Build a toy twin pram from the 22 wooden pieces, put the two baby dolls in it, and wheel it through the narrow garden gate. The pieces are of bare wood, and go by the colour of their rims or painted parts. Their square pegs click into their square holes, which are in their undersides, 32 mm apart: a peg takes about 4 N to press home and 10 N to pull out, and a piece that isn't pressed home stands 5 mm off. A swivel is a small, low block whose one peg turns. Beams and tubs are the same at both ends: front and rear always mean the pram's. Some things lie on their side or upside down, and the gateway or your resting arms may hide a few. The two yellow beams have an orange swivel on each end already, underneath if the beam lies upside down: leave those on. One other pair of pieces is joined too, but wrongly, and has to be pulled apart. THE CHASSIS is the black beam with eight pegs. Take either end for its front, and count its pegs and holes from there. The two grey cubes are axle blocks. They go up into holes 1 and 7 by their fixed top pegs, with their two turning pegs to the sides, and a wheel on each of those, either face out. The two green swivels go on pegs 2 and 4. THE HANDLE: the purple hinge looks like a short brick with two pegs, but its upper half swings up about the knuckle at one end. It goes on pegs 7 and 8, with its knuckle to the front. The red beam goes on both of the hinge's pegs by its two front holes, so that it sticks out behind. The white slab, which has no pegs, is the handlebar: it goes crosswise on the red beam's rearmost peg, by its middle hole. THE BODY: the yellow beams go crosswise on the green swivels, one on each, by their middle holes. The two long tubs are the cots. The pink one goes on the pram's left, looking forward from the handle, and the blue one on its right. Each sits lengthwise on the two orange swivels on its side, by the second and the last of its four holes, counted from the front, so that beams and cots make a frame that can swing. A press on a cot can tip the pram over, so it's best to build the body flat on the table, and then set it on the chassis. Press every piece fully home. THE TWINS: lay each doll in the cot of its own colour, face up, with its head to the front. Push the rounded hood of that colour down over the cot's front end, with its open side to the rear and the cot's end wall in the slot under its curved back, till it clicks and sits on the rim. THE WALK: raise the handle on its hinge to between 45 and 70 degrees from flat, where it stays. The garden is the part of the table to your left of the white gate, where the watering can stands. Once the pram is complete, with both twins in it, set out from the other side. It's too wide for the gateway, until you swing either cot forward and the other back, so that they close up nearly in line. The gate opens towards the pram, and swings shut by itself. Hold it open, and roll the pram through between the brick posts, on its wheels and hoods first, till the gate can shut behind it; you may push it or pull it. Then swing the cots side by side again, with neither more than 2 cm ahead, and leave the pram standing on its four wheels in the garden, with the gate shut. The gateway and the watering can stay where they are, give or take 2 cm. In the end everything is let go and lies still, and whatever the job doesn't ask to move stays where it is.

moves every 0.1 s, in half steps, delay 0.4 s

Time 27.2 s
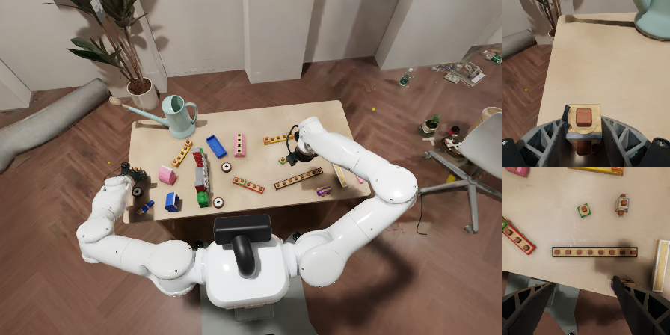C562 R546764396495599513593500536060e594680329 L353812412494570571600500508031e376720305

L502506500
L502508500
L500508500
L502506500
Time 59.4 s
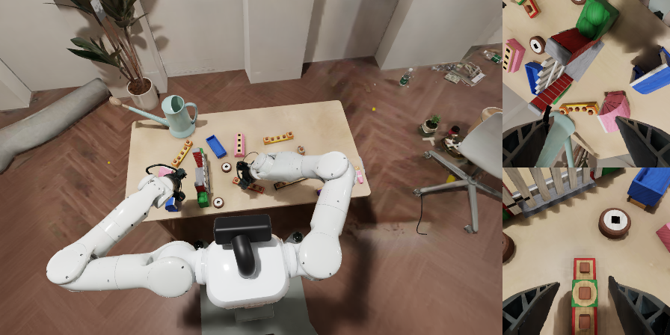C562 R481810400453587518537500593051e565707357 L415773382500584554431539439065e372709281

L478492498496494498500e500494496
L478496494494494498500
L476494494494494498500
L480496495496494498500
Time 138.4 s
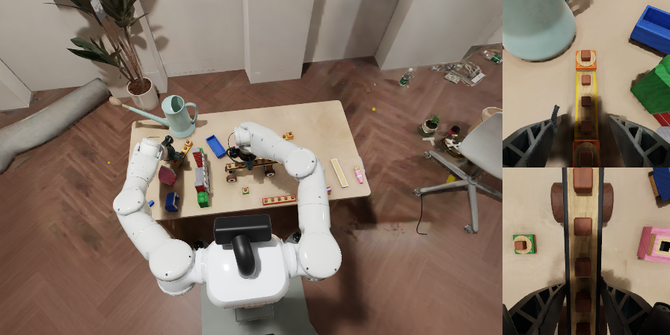C562 R491802415500600500484500599031e540708361 L400811436521586546591500458051e396727332

hold
hold
R498506500
R498512498498500498490
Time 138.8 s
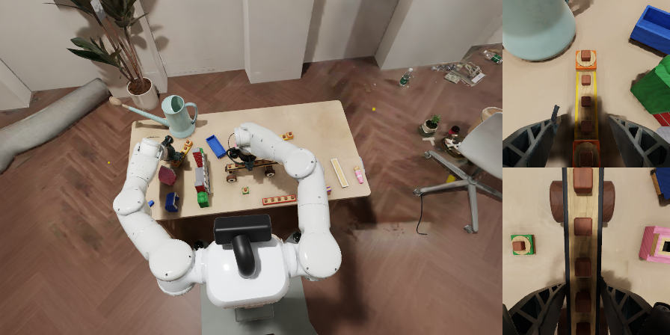C562 R491803415500600500484500599031e539709361 L400811436521586546591500458051e396727332

R498510498
R498512498
R500514498
R500512498
R500510498500500498490
R500512500
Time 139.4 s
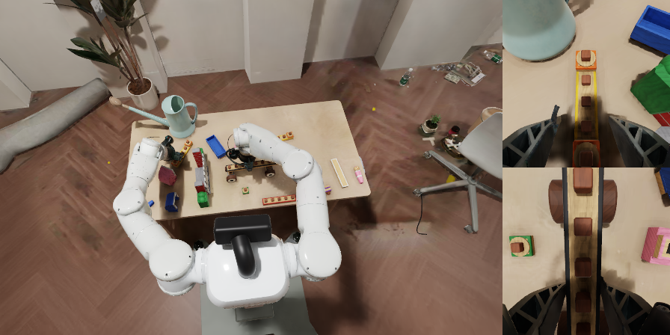C562 R491804415501600499484501599031e538710361 L400811436521586546591500458051e396727332

R500512498
R500508500
R500506500
R500506500
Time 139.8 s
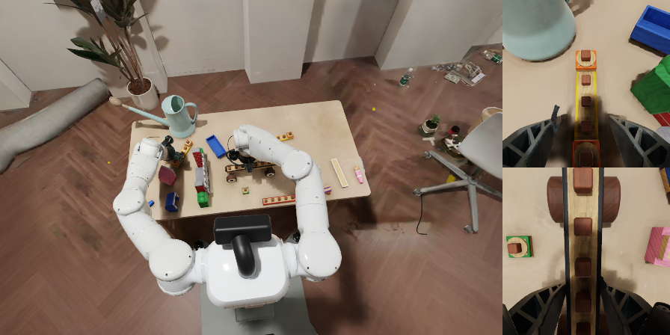C562 R491806415501600499484501599031e538711361 L400811436521586546591500458051e396727332

R500506500
R500504500
R500504500
hold
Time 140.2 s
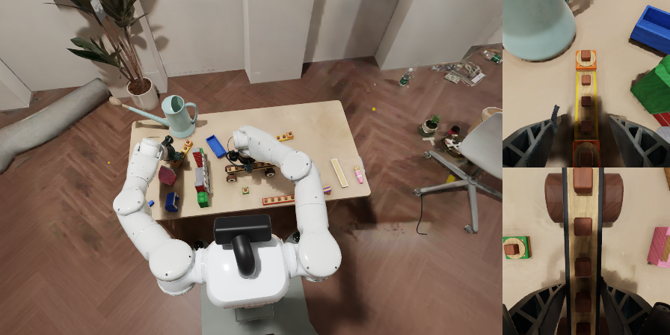C562 R491808414501600499485501599031e537712361 L400811436521586546591500458051e396727332

R500504500
hold
R500504500
R500504500
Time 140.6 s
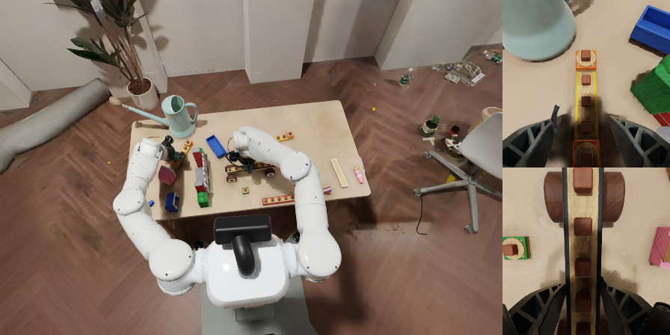C562 R491809414502600499485501599031e537712360 L400811436521586546591500458051e396727332

R500504500
R502504500
R504502500
hold
hold
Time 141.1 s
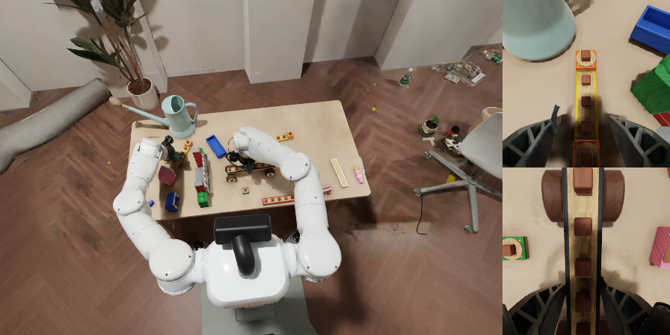C562 R491810415501600500485501599031e537713360 L400811436521586546591500458051e396727332

hold
hold
hold
R500502500
